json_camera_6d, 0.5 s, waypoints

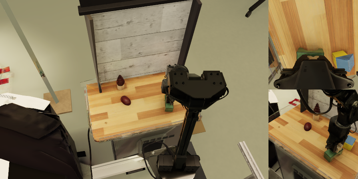R 131 29 825, 0 55 84, -2 -84 55, 24. Camera 744, 0 -56 -83
{"arm": {"position": [0.131, 0.029, 0.825], "rotation": [-1.000, 0.018, -0.013, -0.022, -0.837, 0.546], "gripper": 0.024}}

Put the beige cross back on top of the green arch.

{"arm": {"position": [0.131, 0.032, 0.827], "rotation": [-1.000, 0.018, -0.019, -0.026, -0.826, 0.563], "gripper": 0.016}}
